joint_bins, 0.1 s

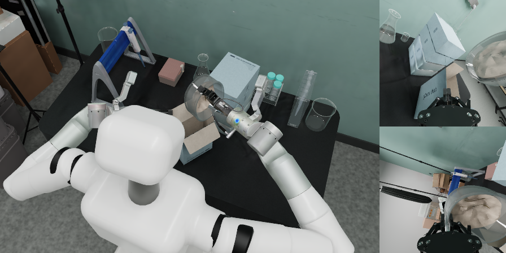R joints 45 58 -42 -127 148 16 -21, 393 17 412, 42 90 -11, 30 -25 -92, 9. L joints 21 44 -9 -126 -94 42 0, 393 140 225, 63 -72 -29, -37 -61 70, 1. Camera -250 -233 1255, 50 23 -83, 42 -91 0

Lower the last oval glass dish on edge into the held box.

122 126 129 123 129 117 128 0 128 128 128 128 128 128 128 0
